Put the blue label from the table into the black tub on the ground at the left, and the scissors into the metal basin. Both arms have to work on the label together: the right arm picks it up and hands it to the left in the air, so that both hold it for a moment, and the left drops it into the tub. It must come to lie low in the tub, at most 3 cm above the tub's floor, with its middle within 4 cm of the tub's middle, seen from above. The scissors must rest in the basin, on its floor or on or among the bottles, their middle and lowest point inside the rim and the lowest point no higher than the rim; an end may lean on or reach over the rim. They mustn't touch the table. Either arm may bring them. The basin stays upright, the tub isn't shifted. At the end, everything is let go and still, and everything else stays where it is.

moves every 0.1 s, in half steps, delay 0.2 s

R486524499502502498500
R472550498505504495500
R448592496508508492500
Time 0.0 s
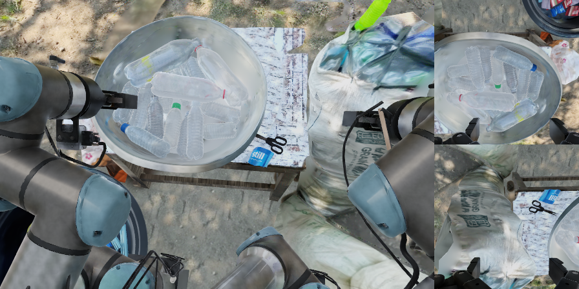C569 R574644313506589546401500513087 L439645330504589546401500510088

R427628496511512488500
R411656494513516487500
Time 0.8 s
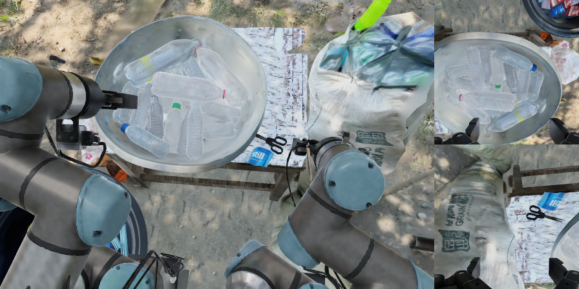C569 R555678312520583553403508524087 L439645330504589546401500510088

R387688493523514491500
R385686492526512494500
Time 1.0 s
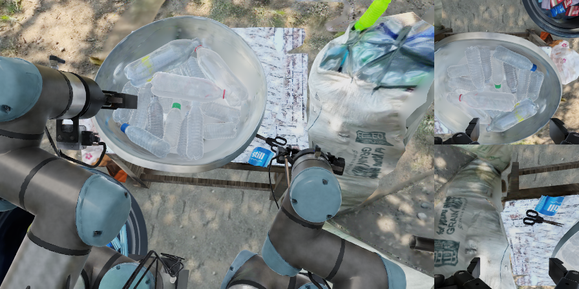C569 R549689312524580555405510528087 L439645330504589546401500510088

R383686492528508496500
R388674495531504501500
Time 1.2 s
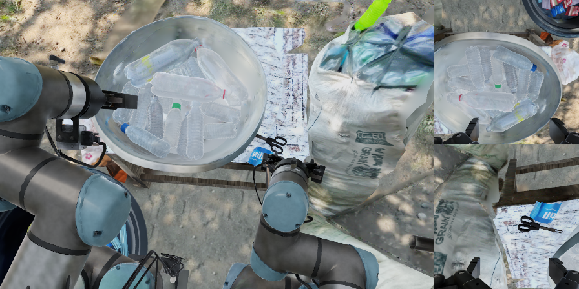C569 R542701312527577558406510531087 L439645330504589546401500510088

R392666496534498506500
R406640497531496509500
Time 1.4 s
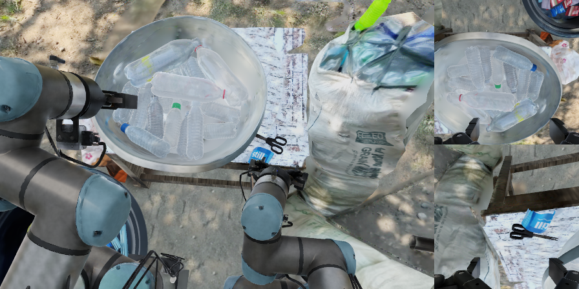C569 R536711313529573561406509533087 L439645330504589546401500510088

R418622500528494511500
R437592498523494509500
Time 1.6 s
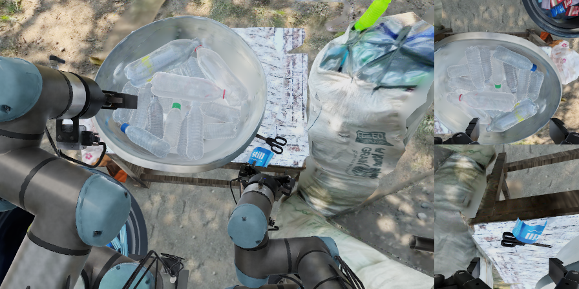C569 R530719313529570565406507534087 L439645330504589546401500510088

R456564496517494506500
R473538494511496505500
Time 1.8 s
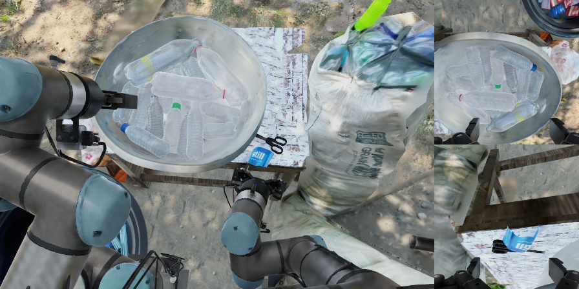C569 R526726313526567569406503533087 L439645330504589546401500510088

R487520495506498501500
R495510497
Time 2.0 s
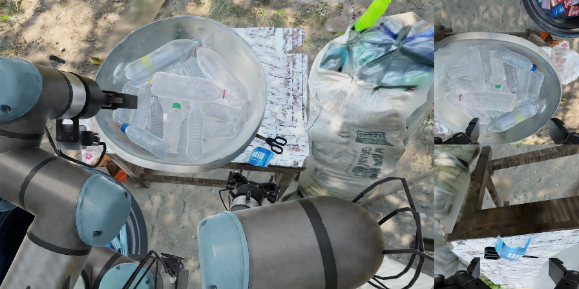C569 R523729313525565572405501532087 L439645330504589546401500510088

R498504500
hold
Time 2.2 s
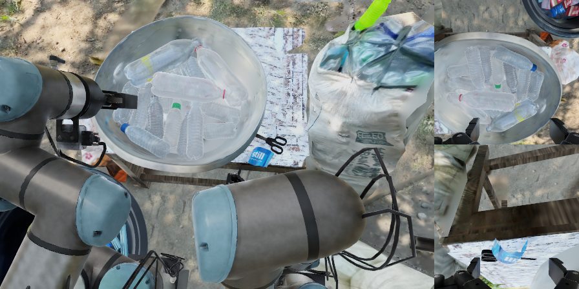C569 R523730313524564573405500531087 L439645330504589546401500510088

hold
hold
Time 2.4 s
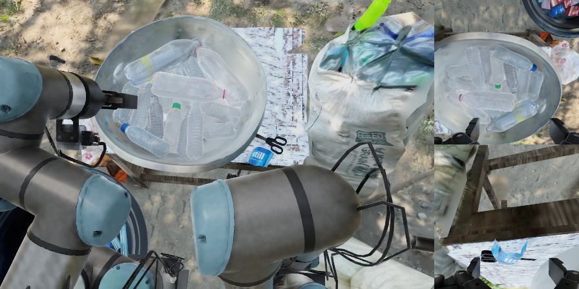C569 R523730313524564573405500531087 L439645330504589546401500510088

hold
hold
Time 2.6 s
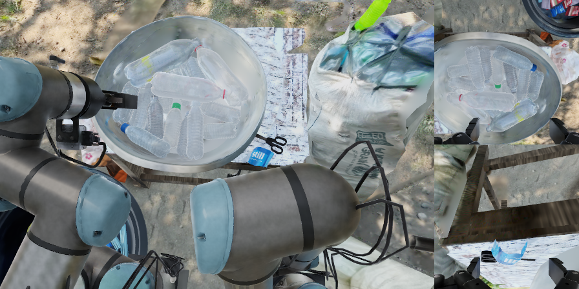C569 R523731313524564573405500531087 L439645330504589546401500510088

R506516520506504499500
R512532538511508496500
R517544553515510495500
R521554562515512495500
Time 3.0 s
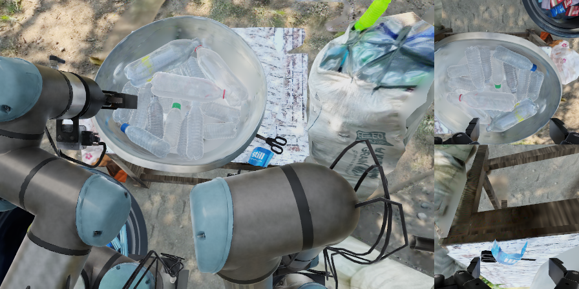C569 R523731314525563573405500532087 L439645330504589546401500510088

R523556563513510497500
R523554561509508498500
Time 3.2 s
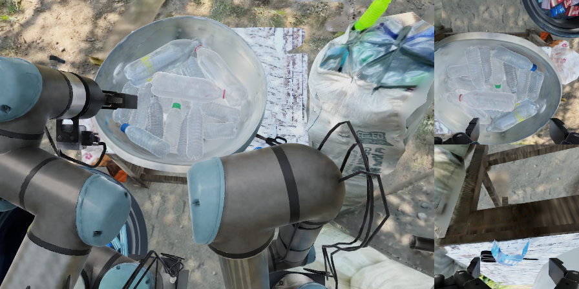C569 R524734318527560575406500534087 L439645330504589546401500510088

R522550554504504499500
R521546552
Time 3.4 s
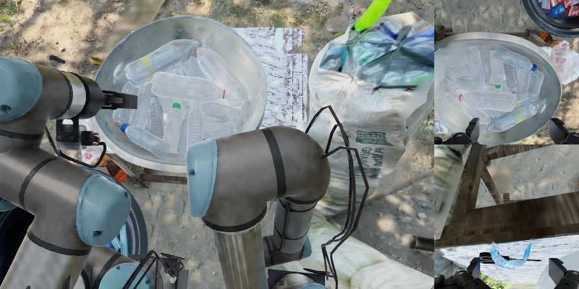C569 R525737321529558576407500536087 L439645330504589546401500510088

R516534538
R511522525
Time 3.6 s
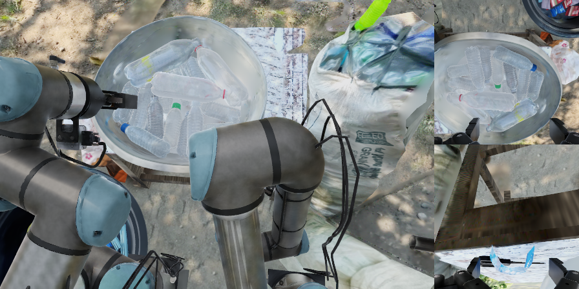C569 R527740325530558576407500537087 L439645330504589546401500510088

R507512514
R503506507
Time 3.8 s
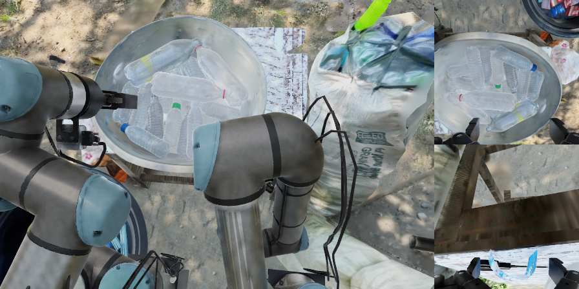C569 R527742327530558576407500537087 L439645330504589546401500510088

R502502502
hold
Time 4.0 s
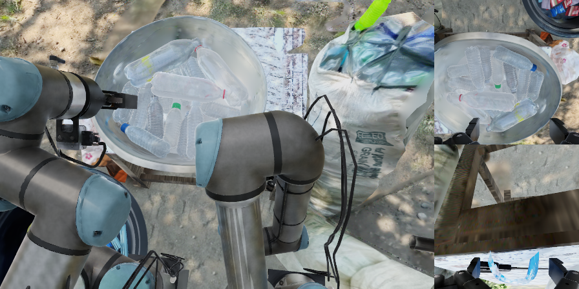C569 R528743328530558576407500537087 L439645330504589546401500510088

hold
hold
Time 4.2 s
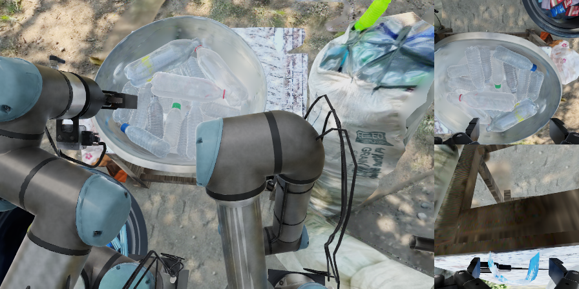C569 R528743328530558576407500537087 L439645330504589546401500510088

R500500500500500500460
R500500500500500500460
R502500500500500500460
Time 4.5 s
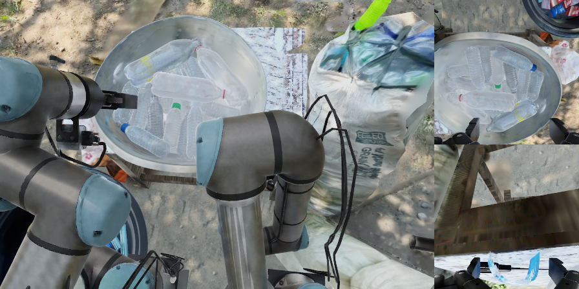C569 R528743328530558576407500537087 L439645330504589546401500510088

hold
R502500502500500500460
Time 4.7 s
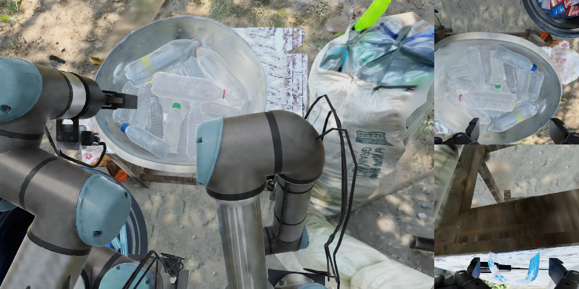C569 R528743328530558576407500537074 L439645330504589546401500510088

R502500502500500500460
R500500502500500500460
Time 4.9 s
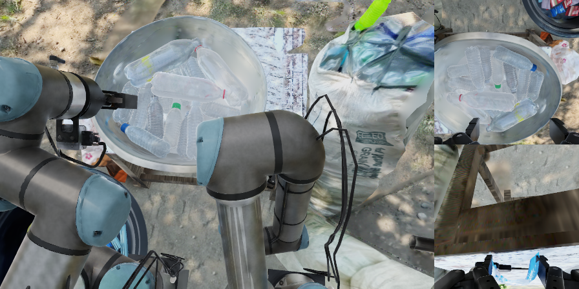C569 R528743328530558576407500537054 L439645330504589546401500510088

R500500502500500500460
R496484489500500498460
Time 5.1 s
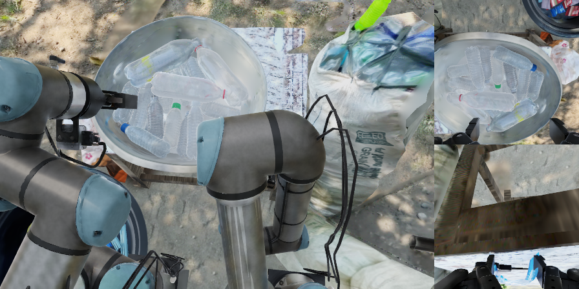C569 R528743328530558576407500537054 L439645330504589546401500510088

R493468478
R503442460495500493490
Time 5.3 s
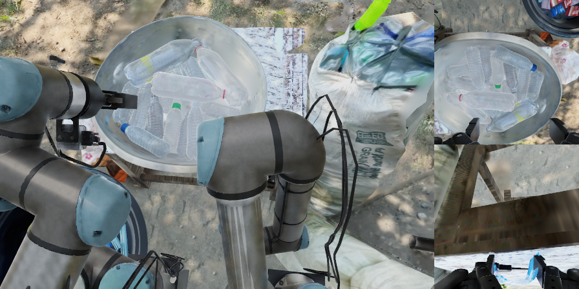C569 R528743328530558576407500537054 L439645330504589546401500510088

R512422445491500488490
R522398437484496482490
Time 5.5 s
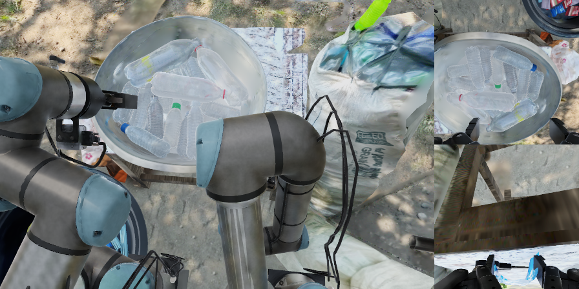C569 R528741327531557576407501537054 L439645330504589546401500510088

R527380434478494479490
R521362443478486479490 L517512508490492498500
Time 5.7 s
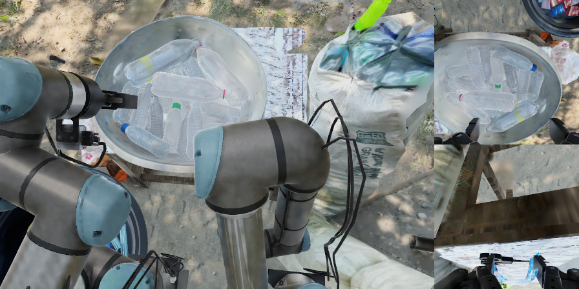C569 R529736324532558575407504537054 L439645330504589546401500510088

R515352450480480481490 L534524514483484494500
R492348472487464487490 L566546527466468488500
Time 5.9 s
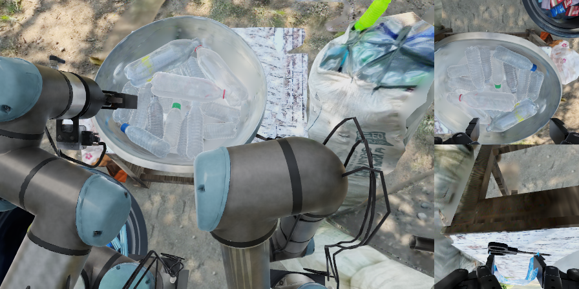C569 R530728320534560572407510535054 L439645330504589546400500510088

R472348487491450494490 L592562537452456485500
R442362513496434501490 L615578545441446480500
